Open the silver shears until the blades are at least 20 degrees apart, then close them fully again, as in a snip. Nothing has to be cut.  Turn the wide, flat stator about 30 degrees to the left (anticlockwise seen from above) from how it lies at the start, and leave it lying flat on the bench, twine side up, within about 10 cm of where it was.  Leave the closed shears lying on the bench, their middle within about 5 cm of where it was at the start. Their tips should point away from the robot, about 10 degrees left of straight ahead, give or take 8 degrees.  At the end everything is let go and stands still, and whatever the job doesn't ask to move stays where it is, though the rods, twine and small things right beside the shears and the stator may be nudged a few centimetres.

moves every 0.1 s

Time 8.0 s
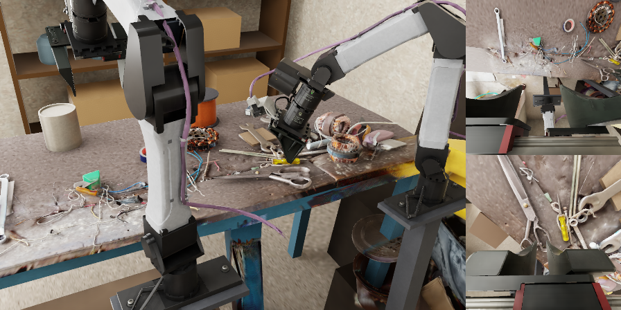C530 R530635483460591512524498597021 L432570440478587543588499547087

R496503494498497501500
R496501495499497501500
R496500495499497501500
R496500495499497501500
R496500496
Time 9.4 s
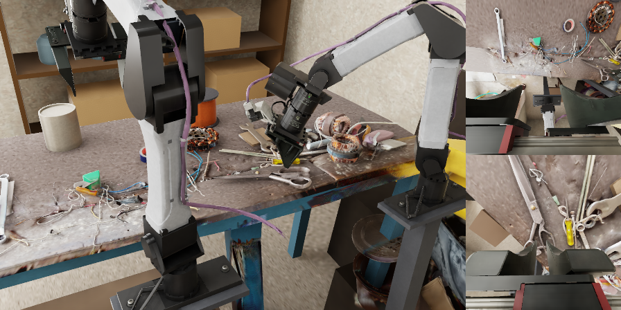C530 R528637480459591509519499598021 L432570440478587543588499547087

R503513497498503496500
R505515499498503495500
R504512500499503496500
R504510500499502496500
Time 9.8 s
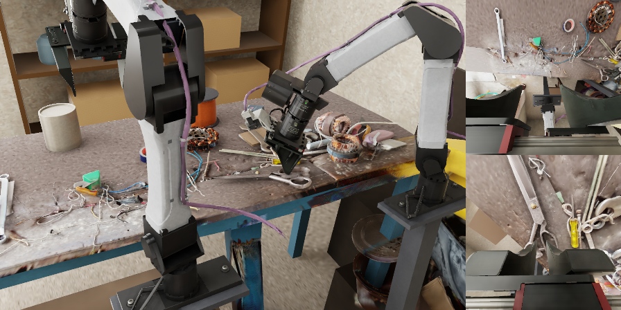C530 R529641480463593507519500598021 L432570440478587543588499547087

R504508500500502497500
R504508500500502497500
R504507501500502497500
R504508501500503497500
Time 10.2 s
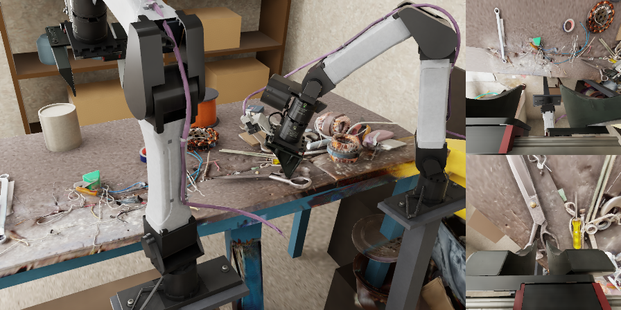C530 R529643479466594506519500598021 L432570440478587543588499547087

R504508501500503497500
R503506501500503498500
R503504501500502498500
R503502502
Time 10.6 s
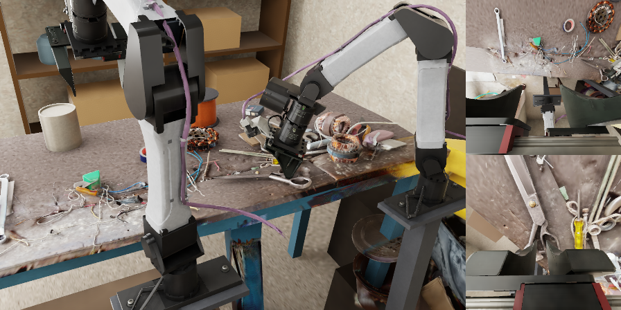C530 R530645479467594506519501598021 L432570440478587543588499547087

R502501502
R502501502
R502500502
R502500502
R502500502
R502500501
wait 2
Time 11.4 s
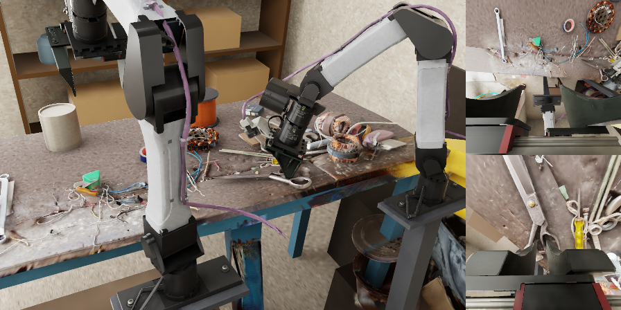C530 R530645479468594506520501598021 L432570440478587543588499547087

R501500501500501500521
R501501501500501500521
R501501501500500500530
R501501501500500500518
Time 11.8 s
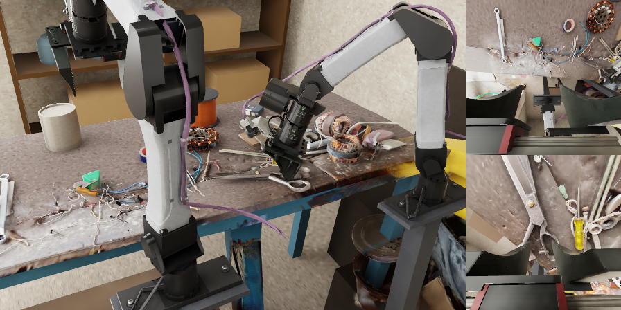C530 R530645479468595506521501598053 L432571440478587543588499547087

R501501501500500500521
R501501502500500500512
R501501501500499500516
R501501501500499500509
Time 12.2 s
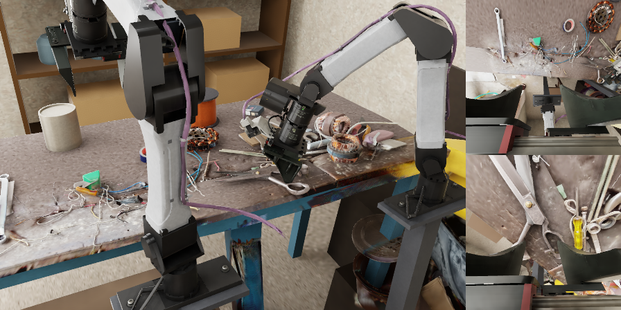C530 R530645480468595507522500598074 L432571440478587543588499547087

R500501500500499500506
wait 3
R499496500501499502500
R497491501501499503500
R496484501502499505500
R494478502503499508500
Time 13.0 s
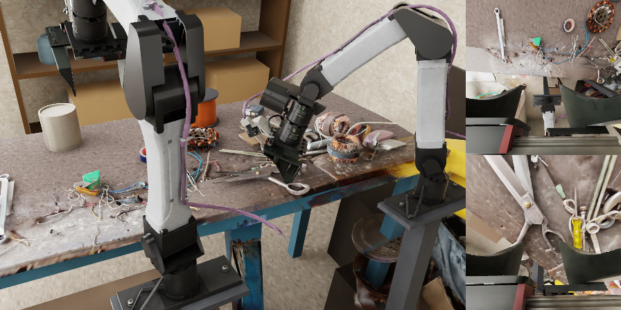C530 R530644480468594507522500598077 L432571440478587543588499547087

R493473502503499509500
R492472502503499509500
R494479501502499507500
R495484501502499506500
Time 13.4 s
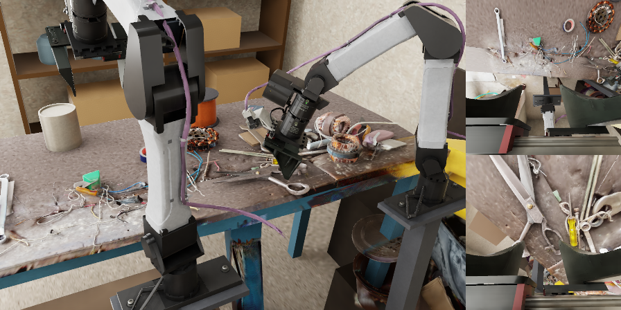C530 R529640480463593509522499598077 L432571440478587543588499547087

R496486501501499505500
R496487501501500505500
R496488500501500504500
R496488500501500504500
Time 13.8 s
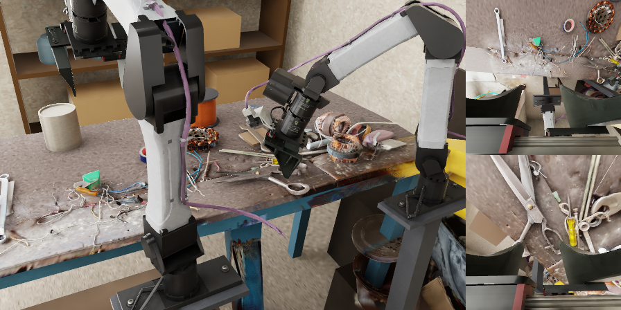C530 R529639481462592509521499598077 L432571440478587543588499547087

R496490501501500504500
R497494500
R498497500
hold
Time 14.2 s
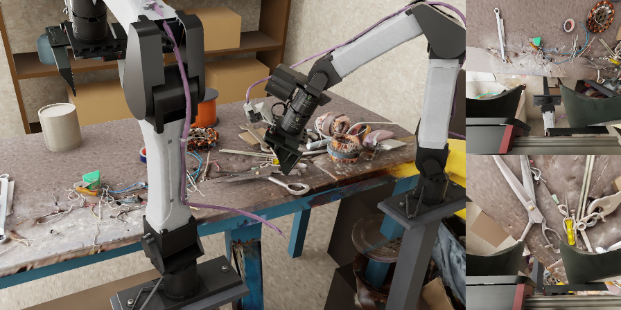C530 R528637481460591510521499598077 L432571440478587543588499547087

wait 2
R496501496500502500510
R493503491499504499510
R490504487499506498506
R488506488499507498500
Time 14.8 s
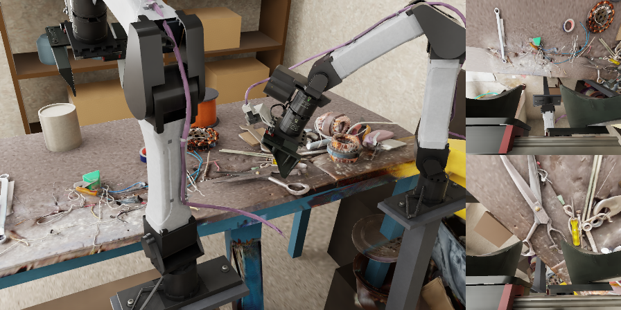C530 R527637477459591508523501597086 L432571440478587543588499547087

R491508494499507497500
R495511499500506495500
R497513502501504495500
R498514502501503494500
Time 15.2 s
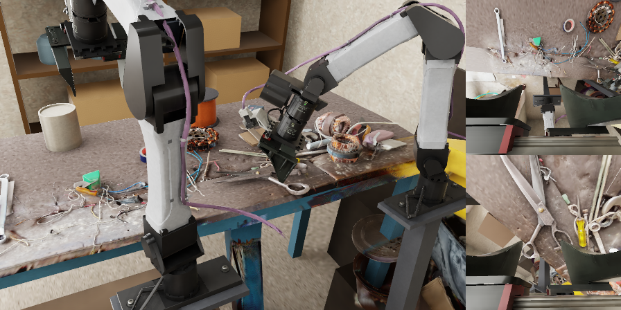C530 R526639475462592508526503596086 L432571440478587543588499547087

R498512502501502495500
R498511502501502495500
R498511502501501495500
R498510502501501495500
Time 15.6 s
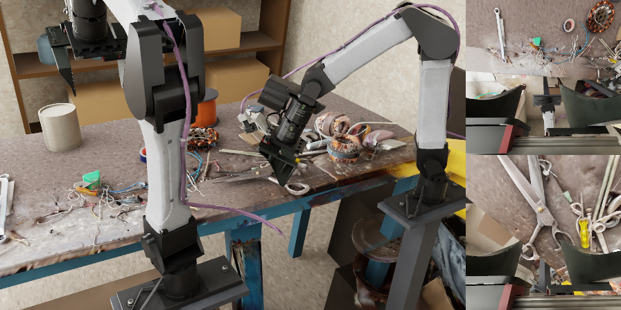C530 R527642475465593507527503596086 L432571440478587543588499547087

R499511502501501495500
R499511502501501496500
R498509502502501496500
R498508502502501496500
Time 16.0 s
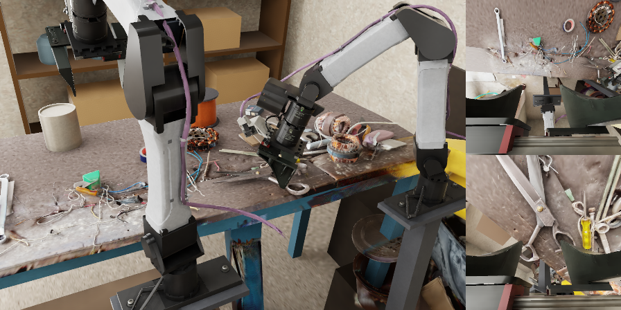C530 R527644475466594507527503596086 L432571440478587543588499547087

R498506502502501497500
R497505503502501497500
R497505503502501497500
R497505503502501497500
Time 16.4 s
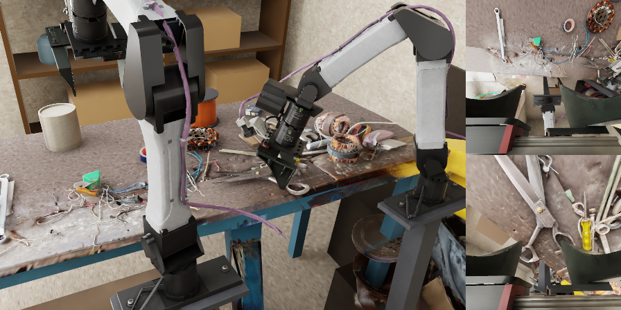C530 R527644475467594507527502596086 L432571440478587543588499547087

R499504502
R500502501
hold
hold
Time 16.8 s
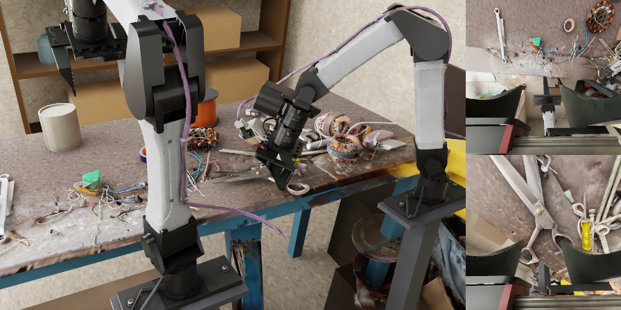C530 R527645476469595509528500596086 L432571440478587543588499547087

hold
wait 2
R499500497499506500492
R498500494499511500492
R497500492500515500476
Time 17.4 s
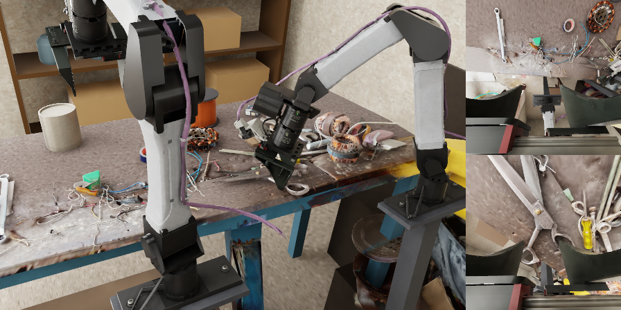C530 R526645475470595511533499594075 L432571440478587543588499547087

R496500490500518501481
R496500491499518501472
R497500494499517501481
R497501496499512501460
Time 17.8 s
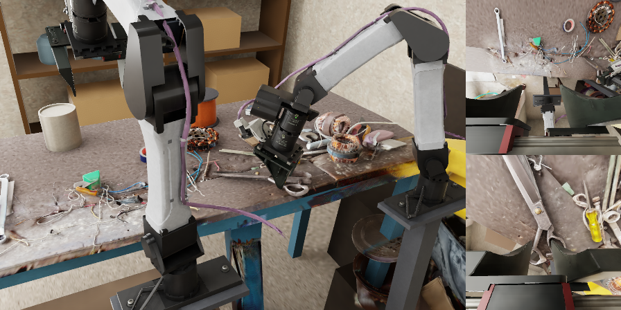C530 R525645472472595516548499588039 L432571440478587543588499547087

R498501498500508501460
R499501498500504500467
R500501499500502500467
R500501500500501500467
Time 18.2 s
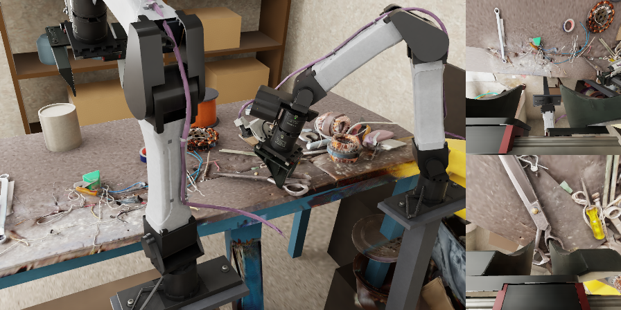C530 R525645472472595517552499586034 L432571440478587543588499547087

R499498500500500501490
R498494500500500502490
R497488501500500504490
R495483501501500506490
R494479501501500508490
R493474502502500509490
R493475502502500509490
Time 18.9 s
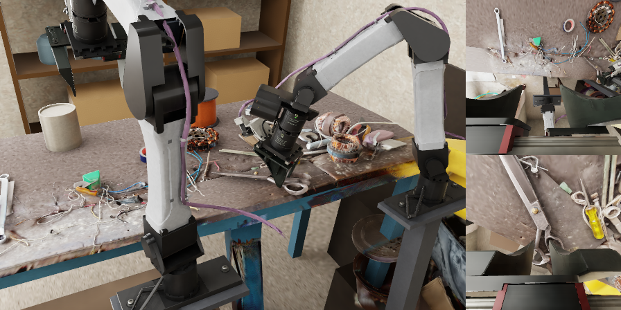C530 R525644472471594518552500585034 L432571440478587543588499547087

R494477502501500508490
R495481501501500507490
R495482501501500506490
R496482501501500506490
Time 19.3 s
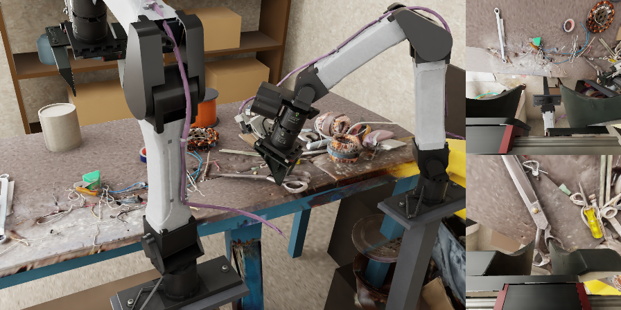C530 R524643472470594518552500585033 L432571440478587543588499547087

R495482501501499506490
R496484501501499505490
R498491501501499503490
R499496501
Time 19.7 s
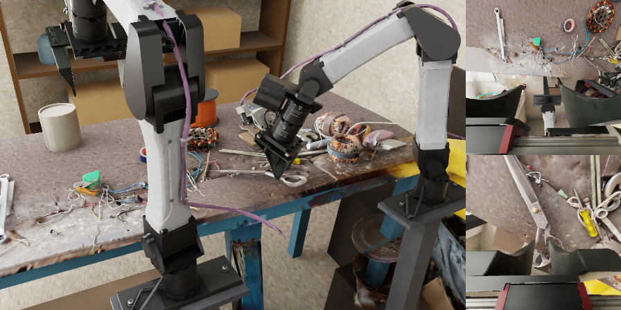C530 R523638472466592519552502585032 L432571440478587543588499547087

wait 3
R498499500500503502490
R496498499501507504490
R493498498501514507490
R491498498502520508490
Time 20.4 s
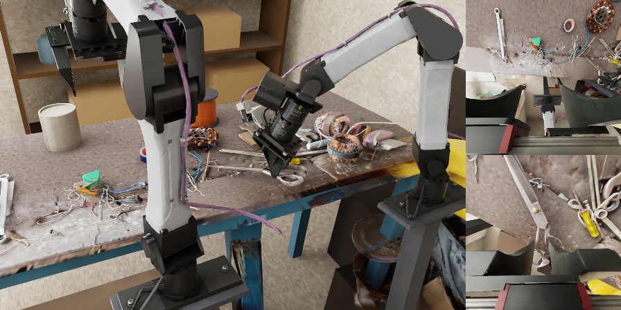C530 R521637471462590521556504582032 L432571440478587543588499547087

R492501498502525508490
R492503500503528507490
R492504501503530506490
R491506502503531505490
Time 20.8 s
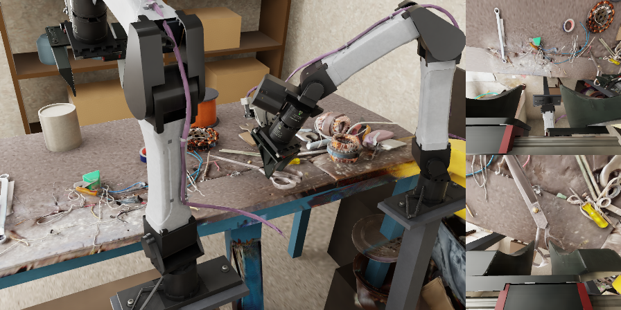C530 R518636469462587531573508568032 L432571440478587543588499547087

R489508503503532502490
R486510504502532500490
R485513504502531500490
R486514505502528500490
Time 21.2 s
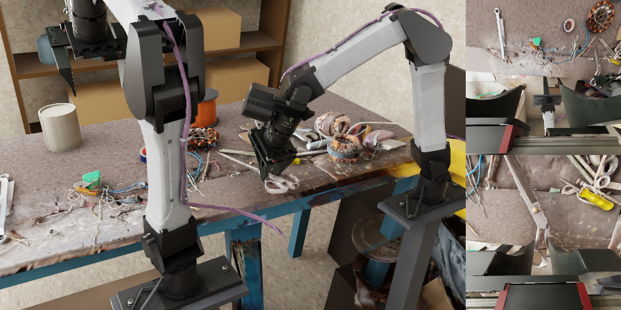C530 R516638468473588540589506546032 L432571440478587543588499547087

R489513506502521500490
R492513506503515499490
R495514506503511498490
R497516505504509497490
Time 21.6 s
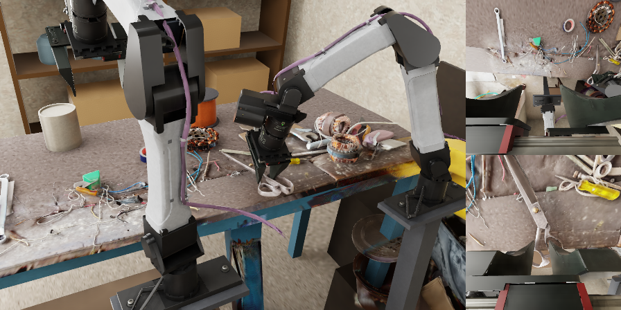C530 R514639468479588542594507533032 L432571440478587543588499547087

R499517505503506496490
R501518505504505496490
R500515506504504496490
R500512506504503497490
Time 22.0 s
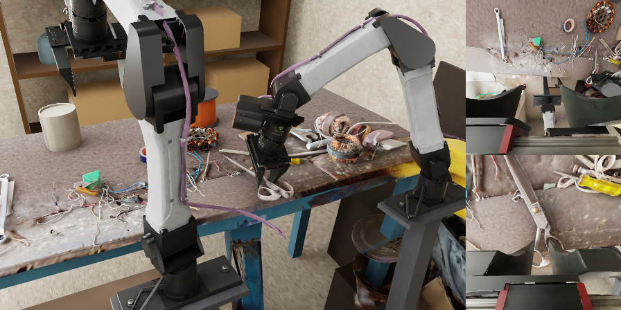C530 R515642467481589542595505531032 L432571440478587543588499547087

R499510506504503497490
R499509506504502497490
R499509506504502497490
R500510506504502497490
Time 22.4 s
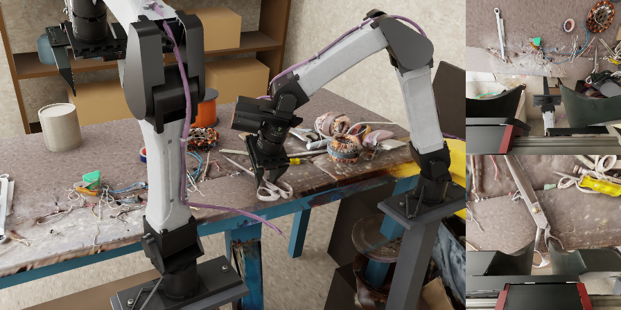C530 R514643468483589543595504530032 L432571440478587543588499547087

R501508505503502498490
R500504503502502499490
R499501502
hold
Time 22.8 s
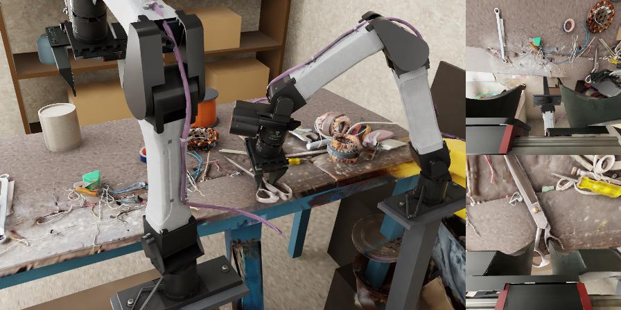C530 R514644469484588545596502529032 L432571440478587543588499547087

hold
hold
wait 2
R501501500500499500514
R501501500500499500511
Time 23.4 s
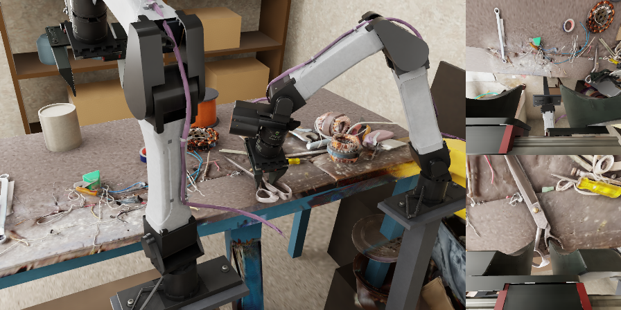C530 R514644469484587546596502528038 L432571440478587543588499547087

R501501499500499499509
R501502498
R501502497
R502503497
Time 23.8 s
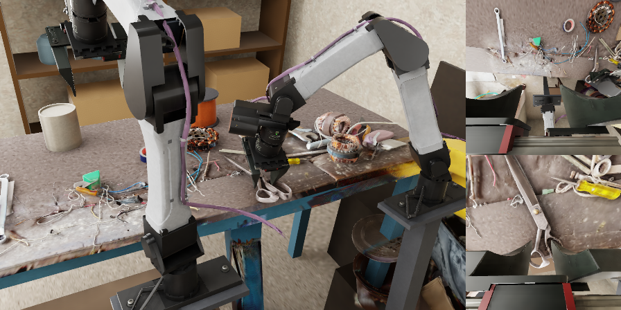C530 R514643469484587547596502528043 L432571440478587543588499547087

R501498497499499501500
R501493497499499502500
R501484498500499505500
R501475498500500508500
R503462498500500511500
R507455499501500513500
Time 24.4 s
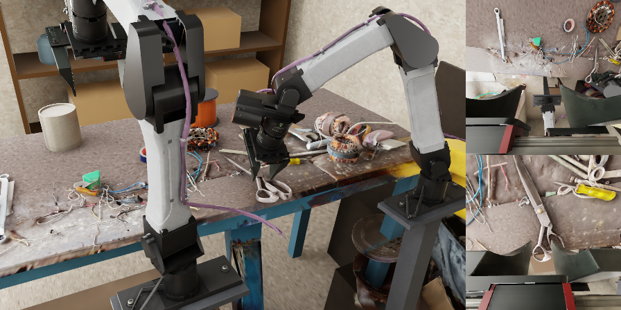C530 R513636469477585547595510529043 L432571440478587543588499547087

R515451498502500514500
R521450498502500514500
R517466499502501510500
R512484501501501505500
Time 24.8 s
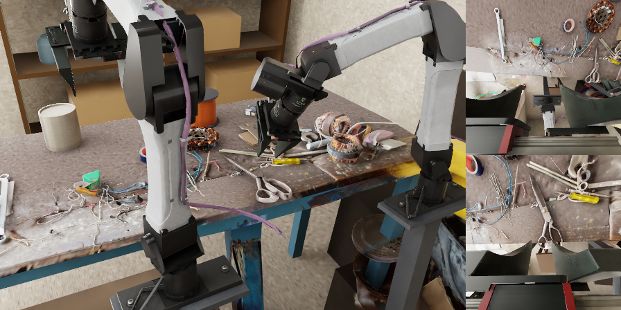C530 R516621468464580548592524530043 L432571440478587543588499547087

R510501501
R510505501
R508503501
R507503501
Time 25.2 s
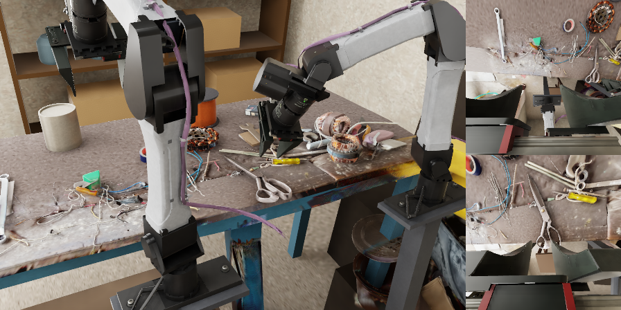C530 R517622468465581548593523530043 L432571440478587543588499547087

R505500501
R503498501
R501497501
hold
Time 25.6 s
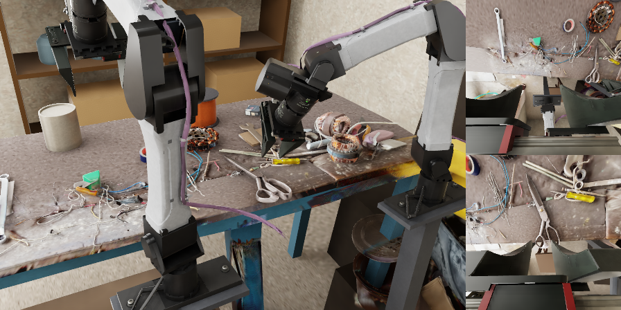C530 R518622468465580548593523530043 L432571440478587543588499547087

hold
hold
hold
R507489506501498499540 L505507512500497498460
R514478511501496497540 L510513525500495495460
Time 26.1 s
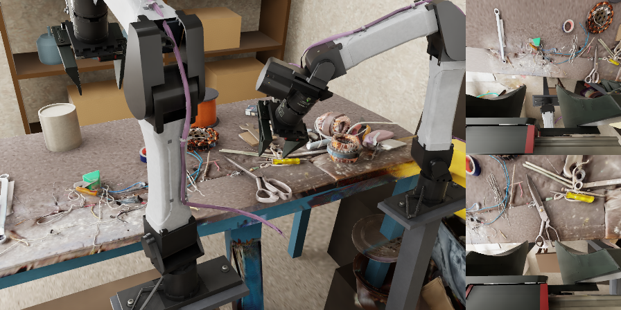C530 R519620469465580548593522530071 L433571442478587544589499547059

R515477510501495497527 L510515525500494495478
R513473513501493498506 L510519527499491493500
R514470513501492497500 L511520529499489494500
R517465515501490497500 L513522534499489493500
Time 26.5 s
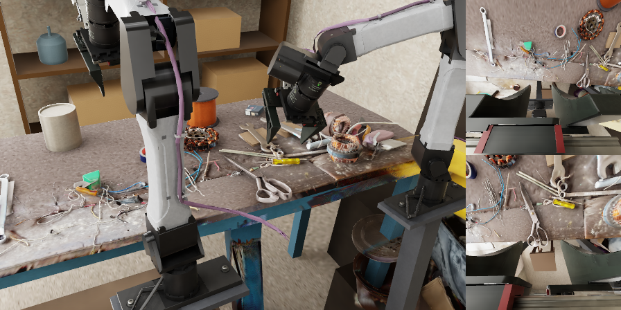C530 R527614474468581549593517533086 L437576452482588544586493550048

R509469511500491499500 L510519525499490494500
R510470511500490499500 L509519525499489494500
R514473512499490497500 L510519528500489494500
R519470515499489496500 L513523533499489493500
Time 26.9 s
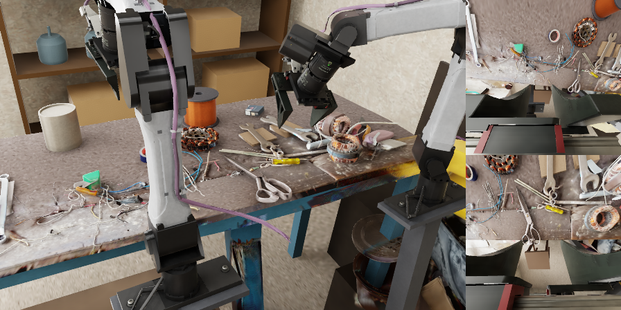C530 R533606479468582548591513538086 L441582462484589543581488557048

R512472511499490499500 L510521525498490494500
R512473511500489499500 L510521525498490494500
R516474513500489497500 L510520528500489494500
R521472516500488496500 L513523534500489493500
